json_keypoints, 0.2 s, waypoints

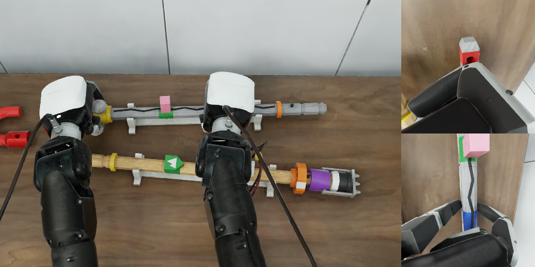R 614 1 28, 15 15 -98, 99 2 15, 22, tips -1 136 179, -6 175 176, -16 123 109, -30 128 112, -51 130 118. L 605 205 33, 15 -37 -92, 99 5 14, 35, tips 48 133 169, 45 187 164, 39 129 100, 54 130 101, 76 130 103. Camera 150 8 844, 46 0 -89, 1 -100 0
{"right": {"points": [596.3, -17.3, 145.7, 593.6, 0.2, 25.2, 634.8, 0.9, 31.5], "thumb": [-1.2, 136.4, 179.1], "index": [-6.1, 174.9, 176.1], "middle": [-16.3, 123.5, 108.7], "ring": [-29.8, 128.1, 112.0], "little": [-51.0, 129.7, 118.0]}, "left": {"points": [587.2, 249.4, 143.1, 632.6, 206.7, 36.9, 577.8, 204.2, 28.9], "thumb": [48.5, 133.0, 168.5], "index": [44.8, 186.9, 164.2], "middle": [39.4, 128.7, 100.4], "ring": [54.2, 130.4, 101.1], "little": [76.1, 130.3, 103.0]}}

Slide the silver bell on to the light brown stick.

{"right": {"points": [591.7, -15.7, 146.4, 600.2, 1.8, 27.5, 620.0, 1.6, 30.6], "thumb": [-1.3, 136.2, 179.1], "index": [-6.0, 174.8, 176.0], "middle": [-16.3, 123.5, 108.6]}, "left": {"points": [589.9, 249.8, 143.0, 616.9, 205.5, 34.3, 597.1, 205.2, 31.4], "thumb": [48.5, 132.7, 168.6]}}
